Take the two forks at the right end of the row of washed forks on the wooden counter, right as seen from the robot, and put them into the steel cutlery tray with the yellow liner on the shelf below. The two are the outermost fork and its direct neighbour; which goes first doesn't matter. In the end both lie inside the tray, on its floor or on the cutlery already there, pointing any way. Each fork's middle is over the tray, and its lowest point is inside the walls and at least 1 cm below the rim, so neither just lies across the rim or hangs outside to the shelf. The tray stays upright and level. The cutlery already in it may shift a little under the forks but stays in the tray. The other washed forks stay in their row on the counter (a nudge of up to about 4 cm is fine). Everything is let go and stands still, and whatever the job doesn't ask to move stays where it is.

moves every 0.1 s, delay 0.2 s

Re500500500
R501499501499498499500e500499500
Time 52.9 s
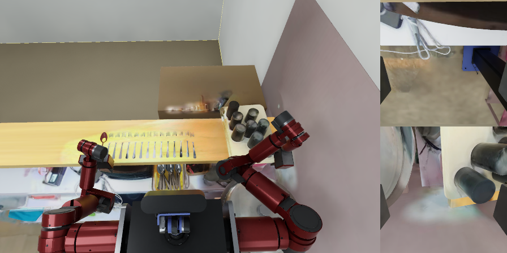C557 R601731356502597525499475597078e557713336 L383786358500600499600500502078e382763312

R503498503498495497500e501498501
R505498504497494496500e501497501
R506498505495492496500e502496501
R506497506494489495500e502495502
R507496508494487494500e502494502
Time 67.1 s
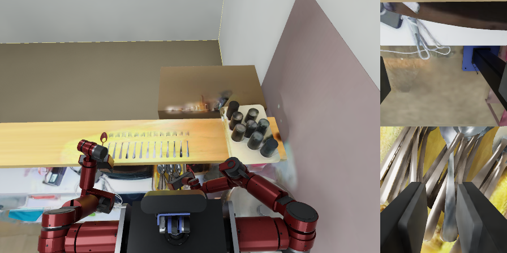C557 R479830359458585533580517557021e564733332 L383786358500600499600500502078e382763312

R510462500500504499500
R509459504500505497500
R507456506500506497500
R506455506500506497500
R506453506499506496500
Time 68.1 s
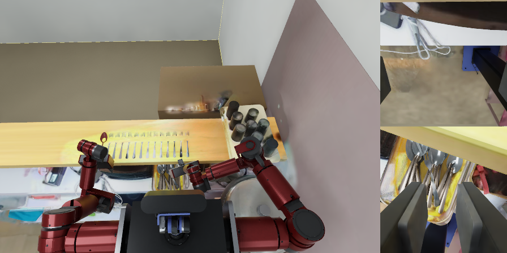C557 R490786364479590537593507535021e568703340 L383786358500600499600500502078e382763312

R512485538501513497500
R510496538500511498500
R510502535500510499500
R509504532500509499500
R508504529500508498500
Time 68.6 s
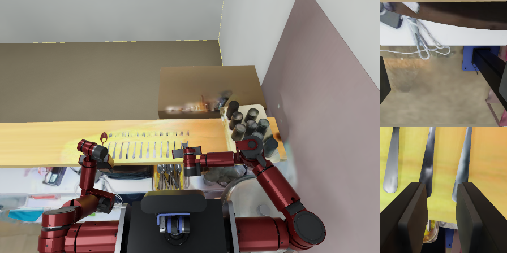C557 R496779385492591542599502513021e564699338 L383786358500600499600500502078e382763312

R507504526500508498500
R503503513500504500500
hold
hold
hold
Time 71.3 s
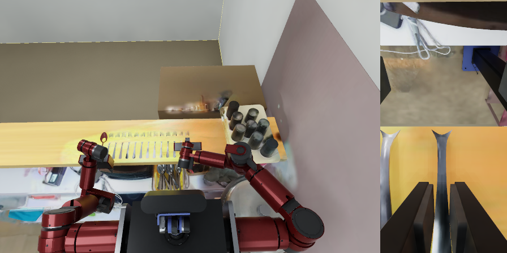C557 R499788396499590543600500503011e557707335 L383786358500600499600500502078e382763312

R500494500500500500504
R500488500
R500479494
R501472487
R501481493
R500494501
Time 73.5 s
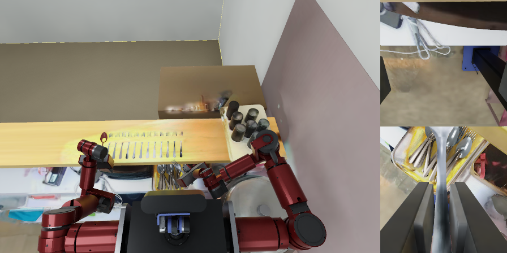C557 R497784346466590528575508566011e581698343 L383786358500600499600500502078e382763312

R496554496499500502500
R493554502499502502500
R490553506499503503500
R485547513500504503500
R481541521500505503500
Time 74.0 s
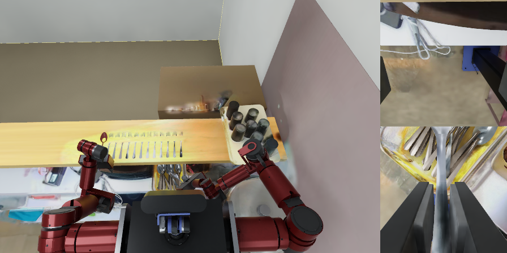C557 R492812346460588527573513567011e577719341 L383786358500600499600500502078e382763312

R478530524500505503500
R478521526500506503500
R478514526501506503500
R479510525501505502500
R488504512
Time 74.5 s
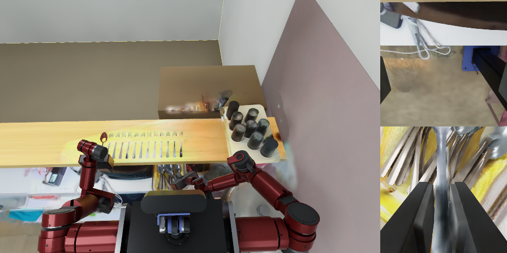C557 R481827360459585533579516559011e570733334 L383786358500600499600500502078e382763312

R496500501
hold
hold
R500508500
R500517500
R501517499
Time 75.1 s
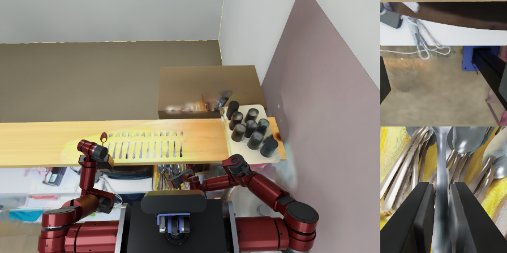C557 R478829363458584534580517557011e564736330 L383786358500600499600500502078e382763312

R500515499
R500512500
R500510499500500501500
R500506500
R501502500
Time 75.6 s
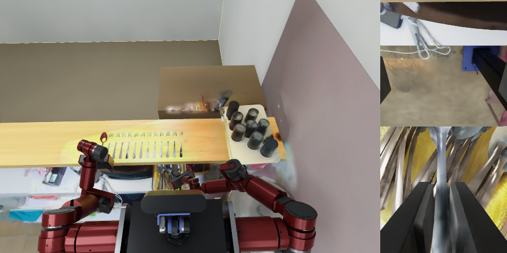C557 R477837363458584534580517557011e563740327 L383786358500600499600500502078e382763312

hold
hold
R500500500500500500523
R501499500500500500523
R504492497500500500510
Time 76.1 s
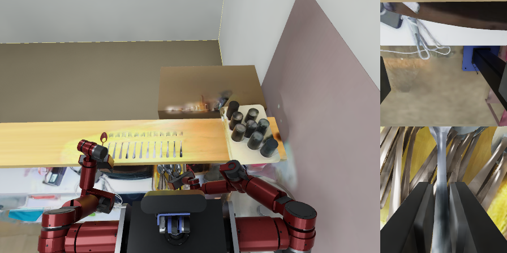C557 R478837363458584533580518557024e564741327 L383786358500600499600500502078e382763312

R507486495
R510481493
R512477492
R512473491
R513470489
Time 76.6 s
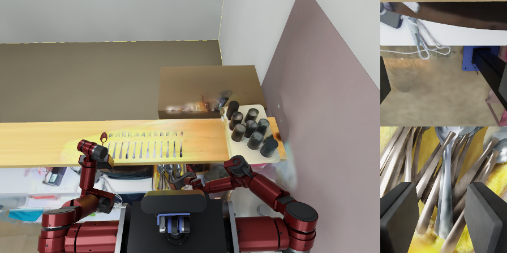C557 R482829360458584533580518557033e569736333 L383786358500600499600500502078e382763312

R512469489
R510469490
R509471489
R509472489
R505484494
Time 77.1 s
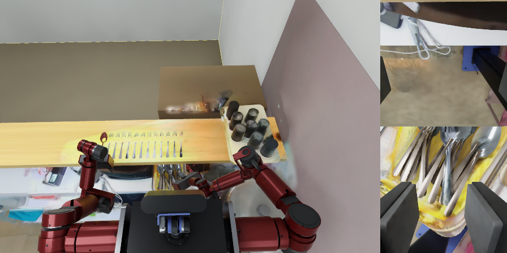C557 R488813353458584533580518557034e577727339 L383786358500600499600500502078e382763312

R501495500
hold
hold
hold
hold
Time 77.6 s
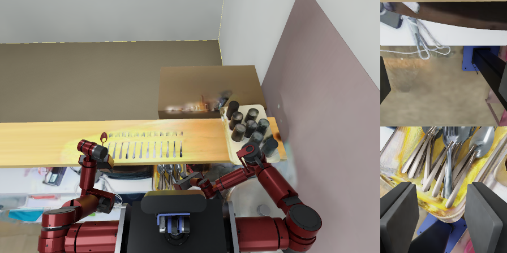C557 R489809352458584533580518557034e579723341 L383786358500600499600500502078e382763312

hold
hold
hold
hold
hold
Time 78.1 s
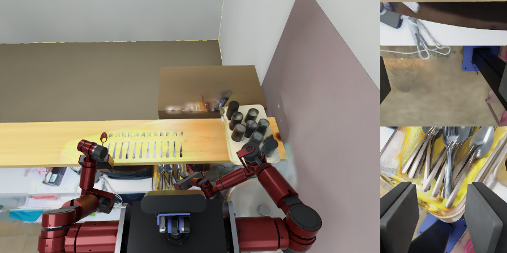C557 R489809351458584533580518557034e579723341 L383786358500600499600500502078e382763312

hold
hold
hold
hold
hold
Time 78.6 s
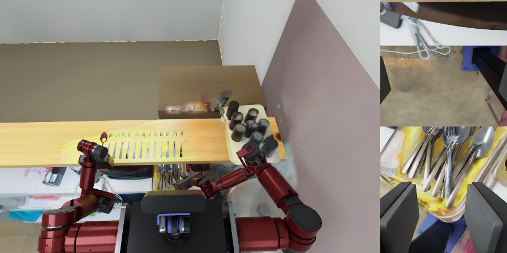C557 R489809351458584533580518557034e579723341 L383786358500600499600500502078e382763312

done
